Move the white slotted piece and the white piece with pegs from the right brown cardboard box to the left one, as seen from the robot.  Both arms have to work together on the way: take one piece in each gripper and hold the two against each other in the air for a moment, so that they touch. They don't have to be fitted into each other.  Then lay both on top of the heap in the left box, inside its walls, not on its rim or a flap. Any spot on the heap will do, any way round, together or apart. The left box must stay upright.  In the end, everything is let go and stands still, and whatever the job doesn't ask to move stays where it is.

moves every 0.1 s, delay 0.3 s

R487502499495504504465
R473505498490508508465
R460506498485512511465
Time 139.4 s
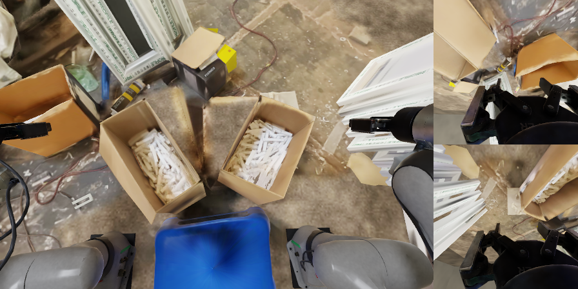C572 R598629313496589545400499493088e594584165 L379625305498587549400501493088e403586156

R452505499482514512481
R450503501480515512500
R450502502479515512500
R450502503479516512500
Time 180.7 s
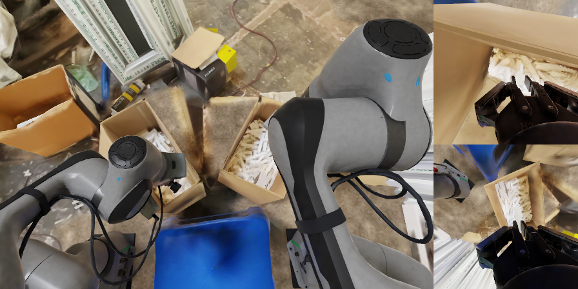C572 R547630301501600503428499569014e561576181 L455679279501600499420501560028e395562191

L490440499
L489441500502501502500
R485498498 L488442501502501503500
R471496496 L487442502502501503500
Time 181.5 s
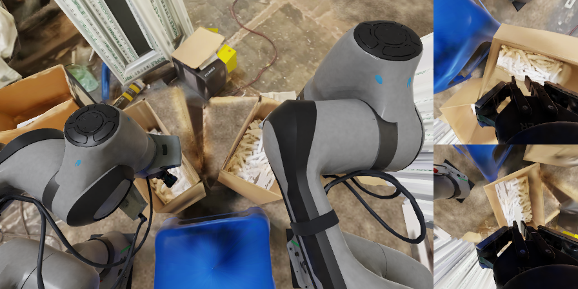C572 R545631301502600503428500569014e561576181 L458650280504600499420504560028e390566181

R444488489498500504490 L461455498502500503540
R443488489497500504490 L450466495502501503536
R444489490496499504490 L442474493502501503523
R443490490496499504490 L437483491502500503512
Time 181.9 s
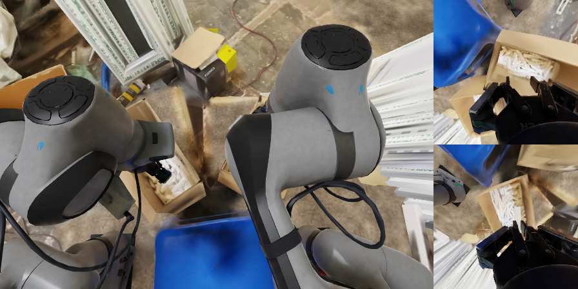C572 R532629300504600506428499569014e559577181 L457636280503600498420504560052e390566181

R443490491495500504490 L436489490502500503500
R444491491495500505490 L435495488502500503500
R444491492495500504490 L434499487502501503500
R445492492495500504490 L434500487502501503500
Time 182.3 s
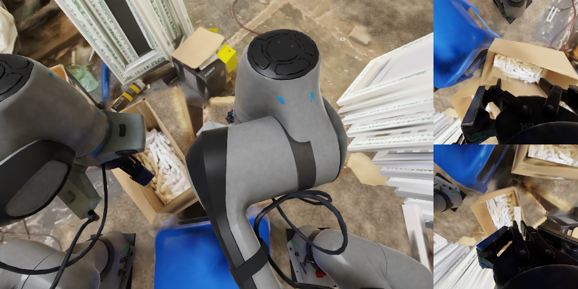C572 R516627297505600507428498569014e557577183 L445627280503600498420504560088e387569176

R445492491495500504490 L435500486502501503500
R444493490495500504490 L436500485502501502500
R444494490495500504490 L437500485502501502500
R444494490496500504490 L437500485502501502500
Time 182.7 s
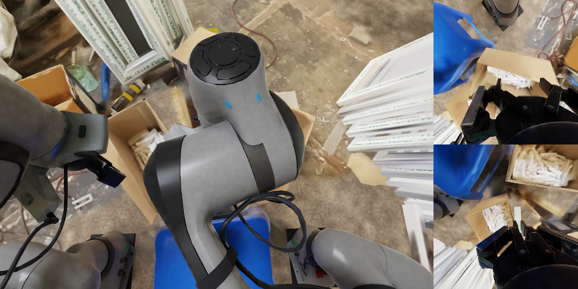C572 R503627296504600507428498569014e556575186 L431626279502600498420503560088e384573171

R445495490496500504490 L437501485502500503500
R445496490496500504490e494491528 L438501484502500503500
R445496490496500504490e493492529 L439502484
R444496491496500505490 L439502484
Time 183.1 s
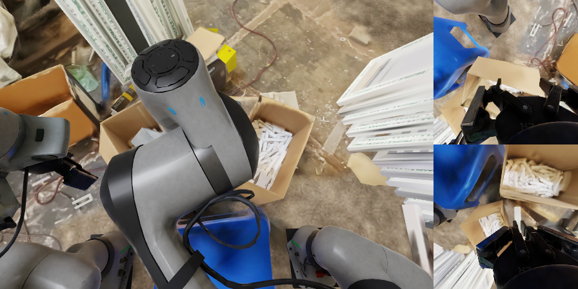C572 R487628293504600506428499569014e552574192 L414626277503600499420503560088e382578165

R445495491496500505490 L440503484
R448494492497500504490 L444503484
R458492493497500504490 L456503485
R463491493497500504490 L471503486
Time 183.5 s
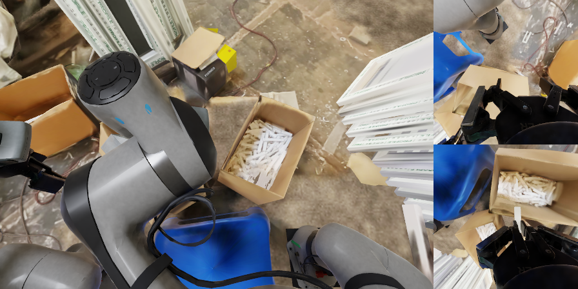C572 R473631291505600506428500569014e548574197 L398625276502600500420502559088e382582161

R468491492497500504490 L482503488
R470491491497500504490 L487503489500502503500
R473490490497500504490 L488503489500502503500
R477490490497500504490 L488503489500501503500
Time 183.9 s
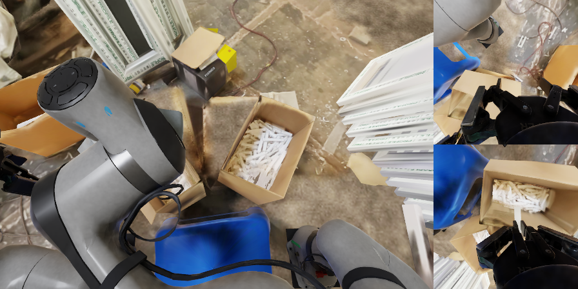C572 R463632290505600506428499569014e544575202 L389625275503600500419502559088e382584159

R480490490497501503490 L488503489500501503500
R482490491497501503490 L490502491
R483490491497501503490 L494502493
R483490492497500503490 L497501496
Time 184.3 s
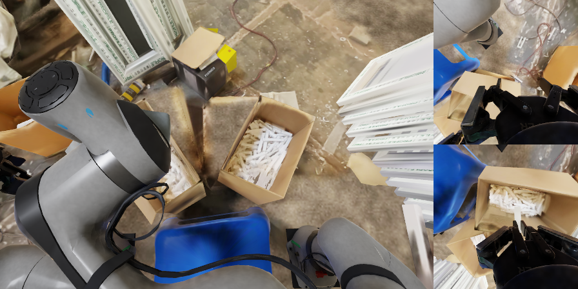C572 R456633290503600506427499569014e541576205 L387626274502600500420502560088e382585158

R484490491497500502490
R487490492498500502490
R489489492498501502490 L502500502
R491489493498501502490 L501500502
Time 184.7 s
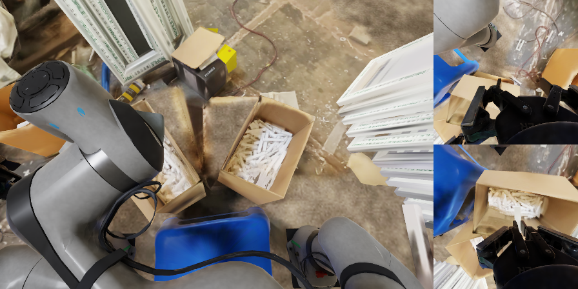C572 R453633289503600505427499569014e540577206 L385626271501600500420500560088e381587156

R492490493 L501500502
R493490493
R493490493
R494491494
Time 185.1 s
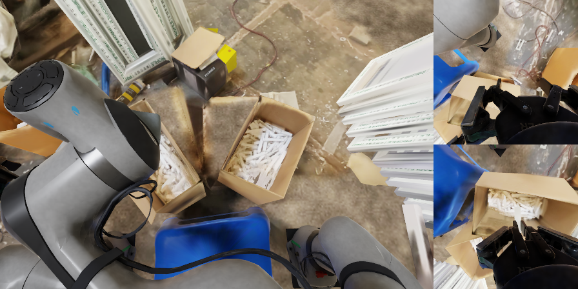C572 R452633289503600504427499569014e539577207 L386626271501600501421500561088e380588156

R496493497
R499497499
hold
R502501502
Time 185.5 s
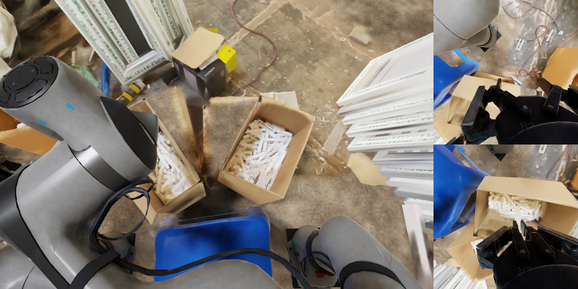C572 R450631287501600502428499569014e539577208 L386626271501600501421500561088e380588156

R502501502
R501501501
R501502501 L500499502
R501502500 L500498501
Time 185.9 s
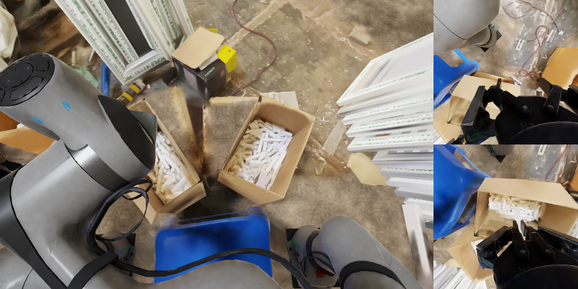C572 R450630287501600502428499569014e539577208 L386626271501600500420500561088e380588156

R501502500 L500497501
L500497501
L500497501
L500498501
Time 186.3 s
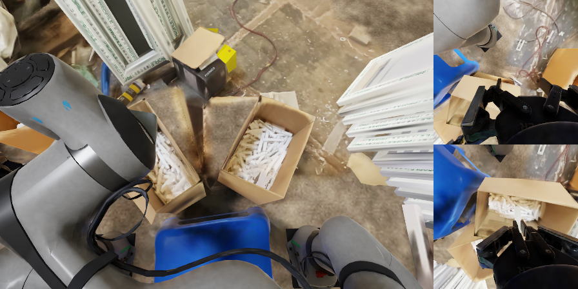C572 R450630287501600502428499569014e539577208 L386627271500600500420500560088e380587156

hold
hold
hold
hold
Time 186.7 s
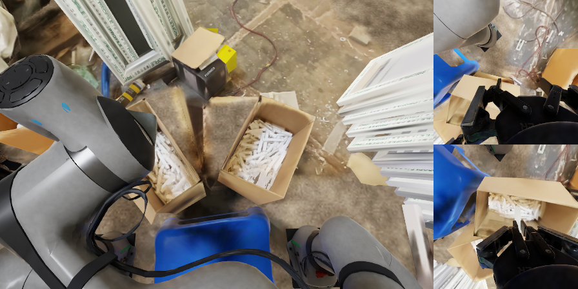C572 R450631287502600503428499570014e538578207 L386626272500600500420500560088e380587156

R502515499
R504530498
R506542499
R504549500
R502552500
R500551500502498500490
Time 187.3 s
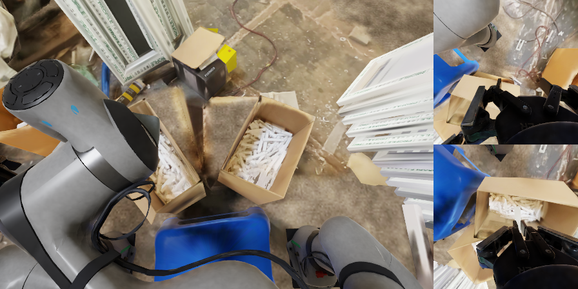C572 R451635287502600501429500570014e539578206 L386626272500600500420500560088e380587156

R498552500502498500490
R497552499502497500490
R496552499502497500490
R496552499502497500490
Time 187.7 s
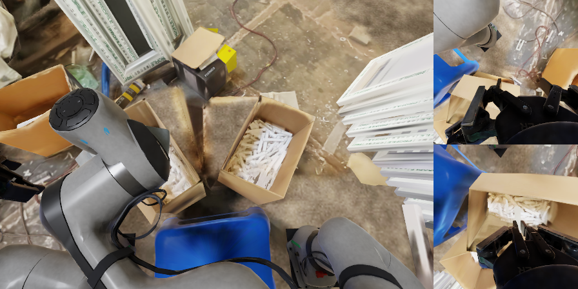C572 R452649286501600501429500571014e538580203 L386626272500600500420500560088e380587156

R496552499501497500490
R496548500501497500490
R496543502501497500490e486517495
R496539503501497500490e486516496
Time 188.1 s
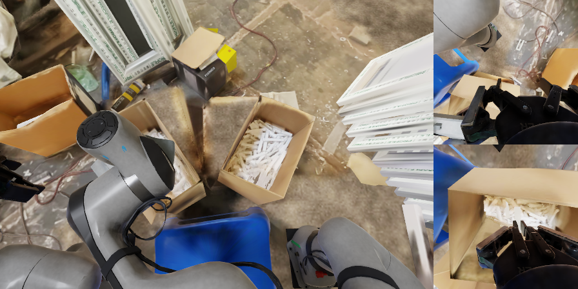C572 R452664286501600502430500571014e535583200 L386626272500600500420500560088e380587156

R496530503501497500490
R496524502502497500490
R495520501501497500490
R495517499501497500490
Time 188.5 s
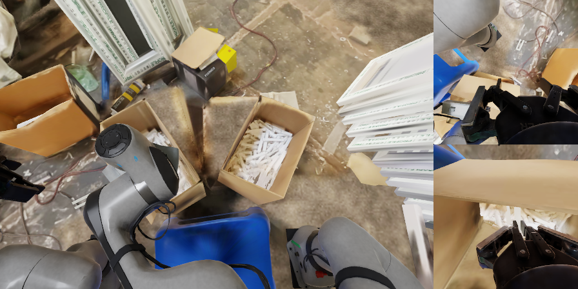C572 R452676285501600502430500571014e532587198 L386626272500600500420500560088e380587156

R495513499500497500490
R495510500500497500490
R494507500500496501490
R494506499500496501490
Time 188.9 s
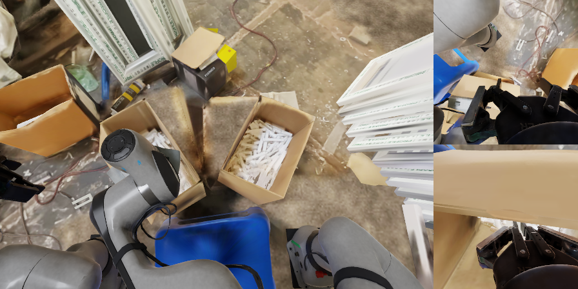C572 R452680286502600503430499571014e531589198 L386626272500600500420500560088e380587156

R494506499500496501514
R495506498500497500514
R496505498500497500514
R496503499500498500507
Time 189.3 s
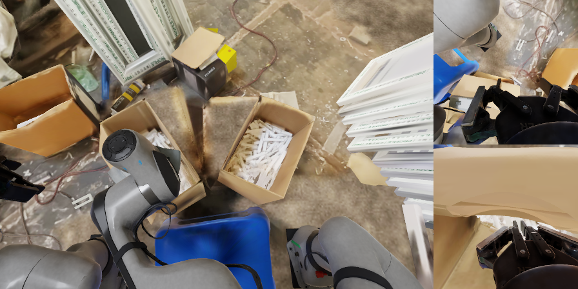C572 R452681286501600503430499571014e530590198 L386626272500600500420500560088e380587156

R497500500
R498498500
R498497500
R498497500
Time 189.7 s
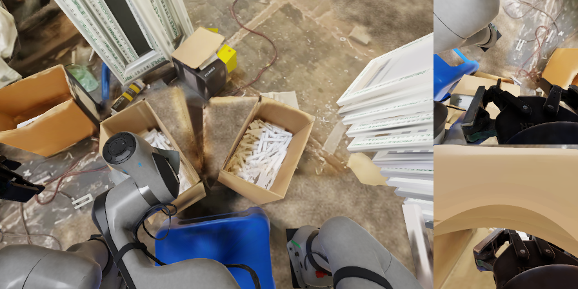C572 R451683286501600503428499569028e530590198 L386626272500600500420500560088e380587156

R498498500
hold
hold
hold
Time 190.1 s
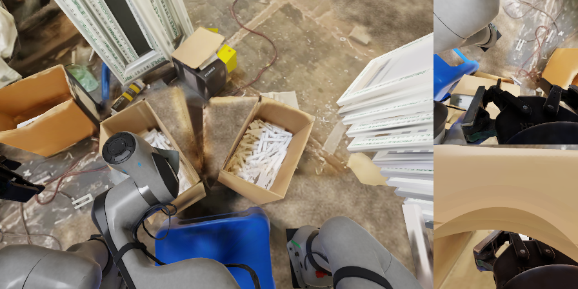C572 R451683286501600503428499569028e530590198 L386626272500600500420500560088e380587156

hold
R501479498
R501458499
R502438499
R505426499
R508423496
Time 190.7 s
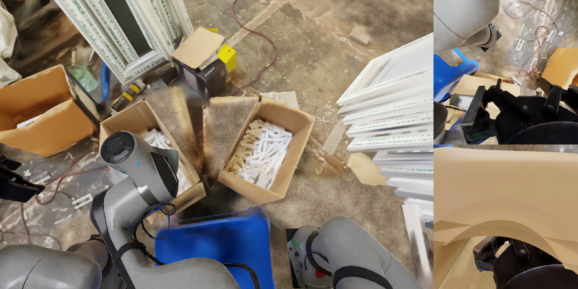C572 R450682286501600503427498569028e530590198 L386626272500600500420500560088e380587156

R509424495
R510426495499503499500
R510428496499503499500
R514429495500503499500
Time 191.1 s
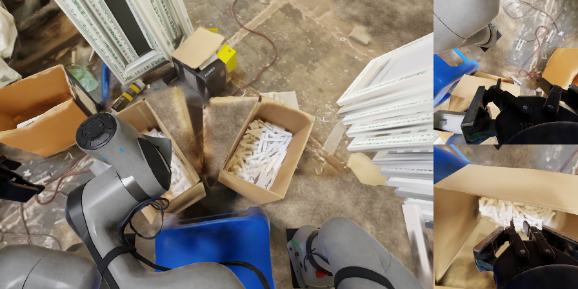C572 R449661288500600503426498567028e533586200 L386626272500600500420500560088e380587156

R518430494500503498500e519481507
R531436487500504498500e526480496
R542443482500504498500
R536463484500504498540
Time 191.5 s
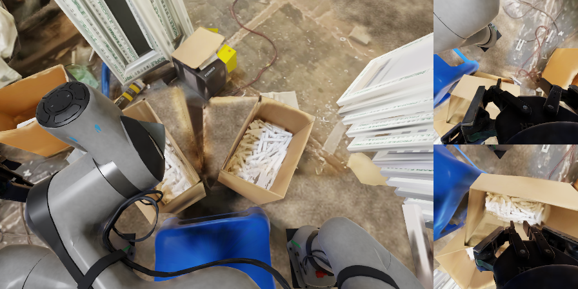C572 R450640287499600503426498567028e537581202 L386626272500600500420500560088e380587156

R526483488499503499540
R517499494499503498540
R514507500499504498540
R513507502499504497534
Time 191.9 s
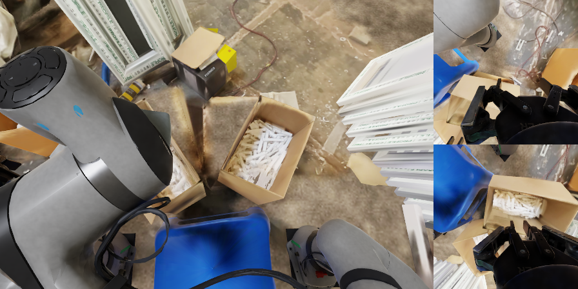C572 R457623284499600504426497567028e542577200 L386626272500600500420500560088e380587156

R512506501500504498522
R509504500499503499509
R504502498
hold
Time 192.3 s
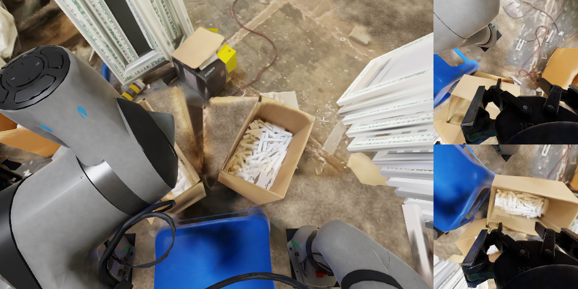C572 R460622283500600503426498568083e544576199 L386626272500600500420500560088e380587156

R500498500
R499498501
R500499501
R500499501
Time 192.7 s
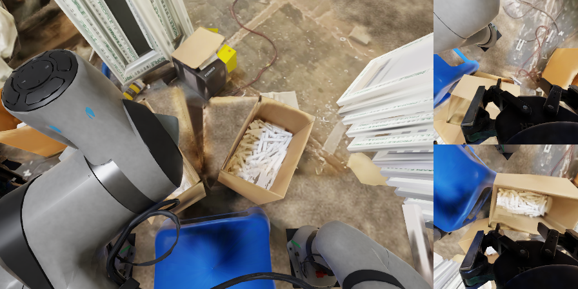C572 R461624282501600502428499569087e545575200 L386626272500600500420500560088e380587156

hold
hold
hold
hold
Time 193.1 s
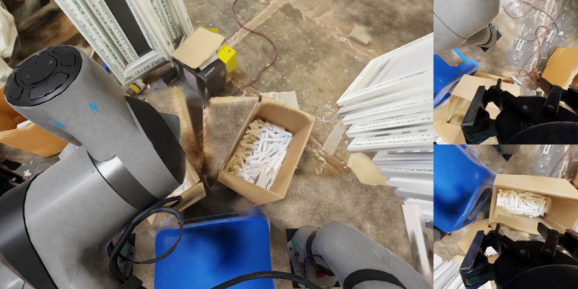C572 R461623282500600502428499569087e546574200 L386626272500600500420500560088e380587156

hold
hold
hold
hold
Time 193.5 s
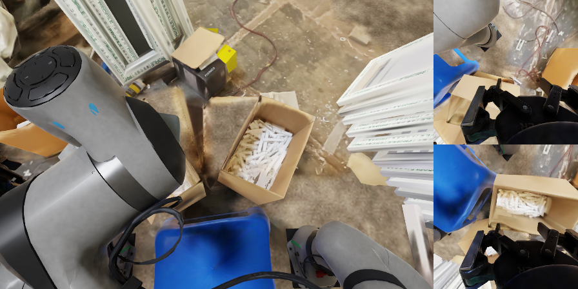C572 R461623282500600502428499569087e546574200 L386626272500600500420500560088e380587156

hold
hold
hold
hold
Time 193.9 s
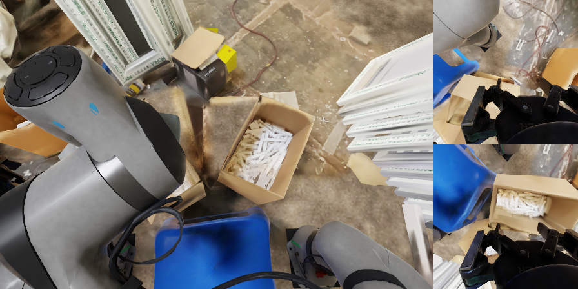C572 R461623282500600502428499569087e546574200 L386626272500600500420500560088e380587156

hold
hold
hold
hold
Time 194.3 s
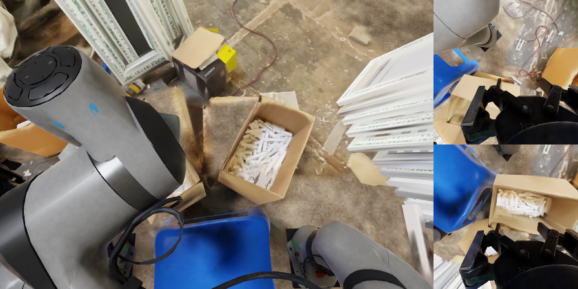C572 R461623282500600502428499569087e546574200 L386626272500600500420500560088e380587156

done
